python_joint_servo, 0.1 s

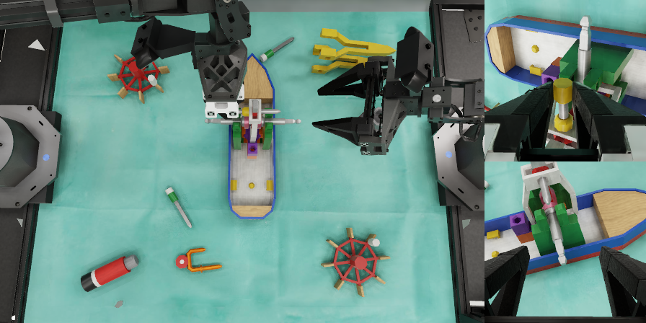R joints -13 -20 66 -10 -20 18, 59 -130 155, 12 89 -43, 96 -21 -16, 53. L joints 18 21 -7 -23 83 -158, 59 34 147, -40 1 -92, 92 1 -40, 13. Camera -133 2 687, 19 1 -98, 1 -100 -1
right.servo_j([-0.221, -0.347, 1.160, -0.178, -0.356, 0.310])
right.gripper.move(0.053)
left.servo_j([0.322, 0.369, -0.115, -0.398, 1.457, -2.750])
left.gripper.move(0.013)

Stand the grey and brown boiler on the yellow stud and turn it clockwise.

right.servo_j([-0.207, -0.443, 1.146, -0.124, -0.056, 0.363])
right.gripper.move(0.054)
left.servo_j([0.320, 0.364, -0.111, -0.400, 1.456, -2.748])
left.gripper.move(0.000)
